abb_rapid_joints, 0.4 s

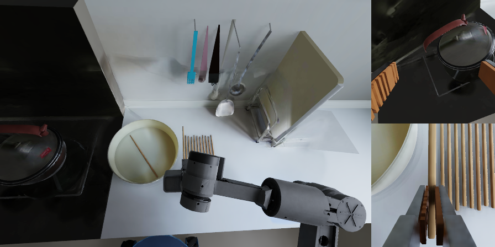R joints -125 -77 90 -89 90 77, 375 -136 112, 44 1 -90, 0 -100 -1, 5. L joints -113 14 -107 -110 118 -6, 280 491 409, 77 -2 -64, -34 -86 -38, 68. Camera 202 -100 713, 54 -7 -84, -5 -100 5
T_ROB_R: MoveAbsJ [-124.6,-77.0,89.6,-89.3,90.0,76.9], vmax, fine, tool0;
T_ROB_R: g_MoveTo 4.9;
T_ROB_L: MoveAbsJ [-113.0,13.9,-106.8,-110.1,118.3,-5.9], vmax, fine, tool0;
T_ROB_L: g_MoveTo 67.9;

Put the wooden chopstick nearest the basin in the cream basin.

T_ROB_R: MoveAbsJ [-123.0,-77.2,88.6,-87.8,90.4,76.2], vmax, fine, tool0;
T_ROB_R: g_MoveTo 0.0;
T_ROB_L: g_MoveTo 67.3;
